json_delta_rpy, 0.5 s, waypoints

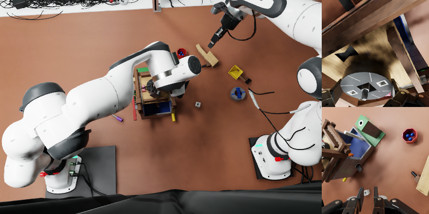R 478 -249 273, -27 47 -84, 67 -54 -51, 22. L 317 44 187, 22 45 -87, -90 44 0, 81. Camera -165 28 1171, 35 -1 -94, -6 -100 -1

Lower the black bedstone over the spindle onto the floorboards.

{"right": {"position": {"x": -0.1, "y": 0.0, "z": 0.0}}, "left": {"position": {"x": 0.0, "y": 0.7, "z": -5.2}, "rotation": {"roll": 0.2, "pitch": -0.1, "yaw": 0.1}, "grip": 0.46}}
